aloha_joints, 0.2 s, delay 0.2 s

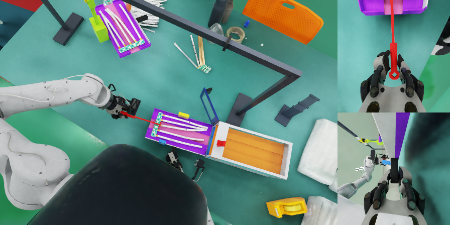R joints 76 53 -133 -100 9 -30 6, 228 0 58, 57 82 0, 0 0 -100, 19. L joints 47 -5 -25 -120 38 -36 -35, 275 272 89, 7 -40 -91, -97 -23 3, 18. Camera 198 -7 982, 20 12 -97, 52 -85 0
[0.826, -0.093, -0.435, -2.087, 0.668, -0.628, -0.602, 0.15, 1.335, 0.928, -2.321, -1.743, 0.159, -0.531, 0.111, 0.16]

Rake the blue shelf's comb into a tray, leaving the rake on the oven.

[0.774, -0.064, -0.480, -2.155, 0.541, -0.634, -0.709, 0.00, 1.335, 0.928, -2.321, -1.743, 0.159, -0.531, 0.111, 0.00]
